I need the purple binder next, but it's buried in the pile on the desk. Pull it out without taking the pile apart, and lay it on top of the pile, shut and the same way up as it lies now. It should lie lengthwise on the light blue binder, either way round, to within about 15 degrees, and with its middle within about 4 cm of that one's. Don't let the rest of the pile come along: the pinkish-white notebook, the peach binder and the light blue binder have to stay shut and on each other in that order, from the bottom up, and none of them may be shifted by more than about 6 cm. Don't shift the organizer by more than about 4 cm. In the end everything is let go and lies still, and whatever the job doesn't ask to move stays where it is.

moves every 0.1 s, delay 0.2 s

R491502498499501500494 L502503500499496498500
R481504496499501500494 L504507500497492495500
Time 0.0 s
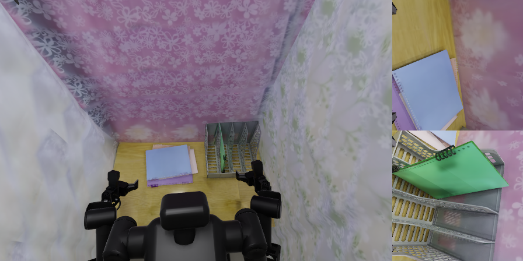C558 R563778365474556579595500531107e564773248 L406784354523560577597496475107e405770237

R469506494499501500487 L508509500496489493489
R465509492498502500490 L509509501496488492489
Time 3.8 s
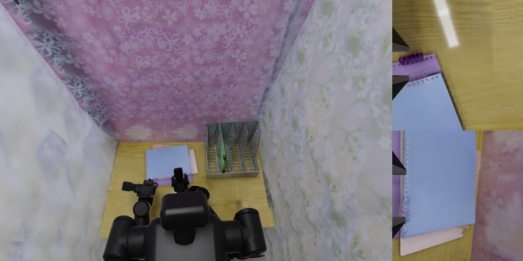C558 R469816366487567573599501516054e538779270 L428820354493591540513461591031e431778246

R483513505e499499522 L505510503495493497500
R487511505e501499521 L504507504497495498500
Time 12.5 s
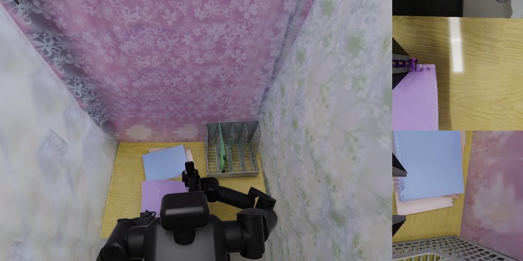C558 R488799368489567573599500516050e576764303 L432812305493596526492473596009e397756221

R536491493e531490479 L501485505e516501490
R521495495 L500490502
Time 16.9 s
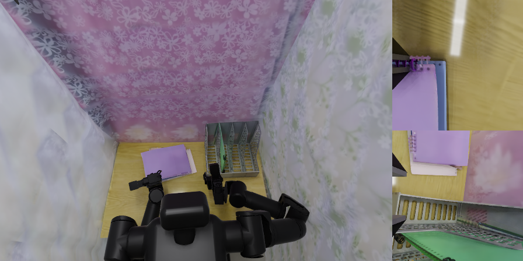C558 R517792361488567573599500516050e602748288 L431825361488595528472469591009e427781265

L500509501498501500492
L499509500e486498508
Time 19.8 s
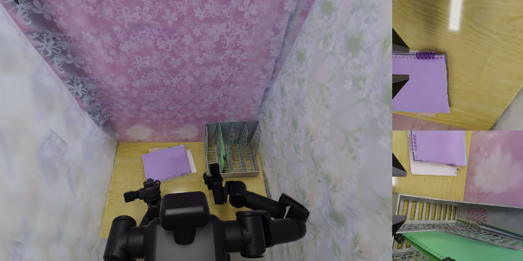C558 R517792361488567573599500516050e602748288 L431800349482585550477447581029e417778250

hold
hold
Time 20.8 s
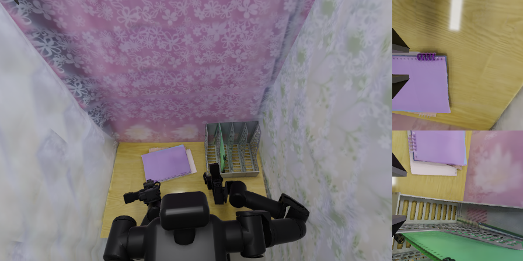C558 R517792361488567573599500516050e602748288 L431801348482585550476447582029e418778248

hold
hold
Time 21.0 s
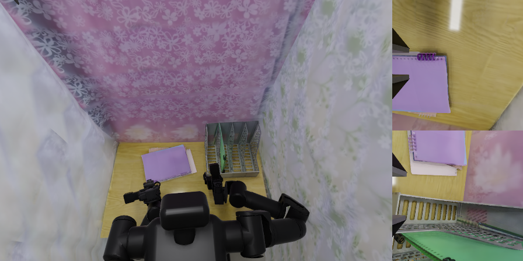C558 R517792361488567573599500516050e602748288 L431801348482585550476447582029e418778248

hold
hold
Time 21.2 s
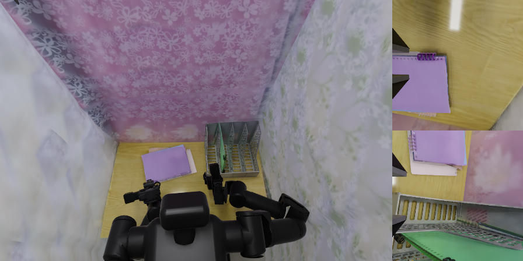C558 R517792361488567573599500516050e602748288 L431801348482585550476447582029e418778248

done
